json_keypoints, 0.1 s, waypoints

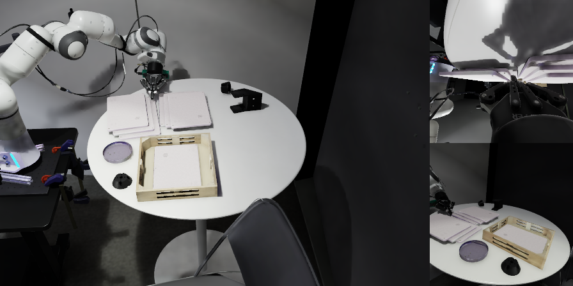R 539 275 38, -4 -85 -52, 100 -3 -2, 2. Camera 828 -1202 1006, 0 76 -65, 100 0 0
{"arm": {"points": [543.4, 377.0, 100.4, 527.8, 275.3, 37.7, 549.9, 274.5, 37.3]}}

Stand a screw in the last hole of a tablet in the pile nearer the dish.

{"arm": {"points": [544.0, 377.4, 95.8, 530.2, 277.0, 30.7, 551.6, 276.4, 30.6]}}
